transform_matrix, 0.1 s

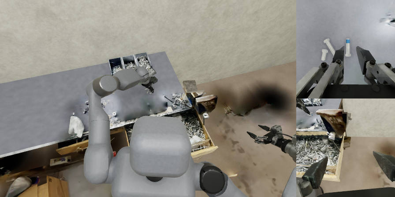R 304 -565 233, 69 41 -59, 51 -86 0, 88. L 655 24 32, 22 -26 -94, -76 -65 0, 23. Camera -120 31 1181, 52 1 -85, 6 -100 2
right matrix: 0.511 0.512 0.690 0.304 0.302 -0.859 0.414 -0.565 0.805 -0.003 -0.594 0.233; gripper: 0.088
left matrix: 0.612 -0.759 0.224 0.655 -0.713 -0.651 -0.261 0.024 0.343 0.000 -0.939 0.032; gripper: 0.023

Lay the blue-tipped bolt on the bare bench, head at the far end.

left matrix: 0.616 -0.754 0.228 0.655 -0.710 -0.657 -0.254 0.028 0.341 -0.005 -0.940 0.014; gripper: 0.019
